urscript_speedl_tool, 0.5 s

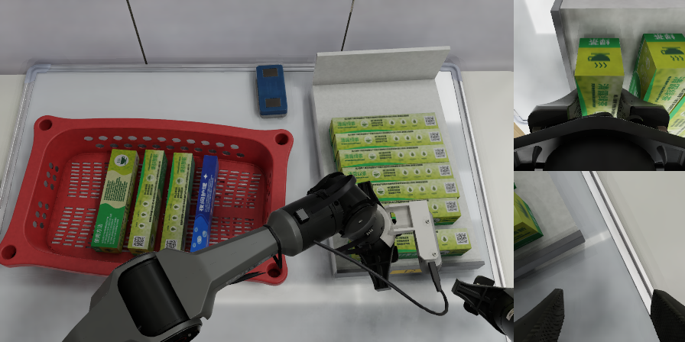R 366 778 158, 19 88 42, 90 1 -43, 63. L 205 787 244, 44 90 4, -6 -2 100, 33. Camera 868, 0 90 43, 100 0 0

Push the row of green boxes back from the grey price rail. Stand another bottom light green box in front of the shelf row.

speedl(in_tool([0.001, 0.001, 0.000, -0.01, 0.00, -0.01]), a=5) # right
rq_move(94) # right
speedl(in_tool([-0.002, 0.000, -0.001, 0.01, 0.00, 0.00]), a=5) # left
rq_move(128) # left
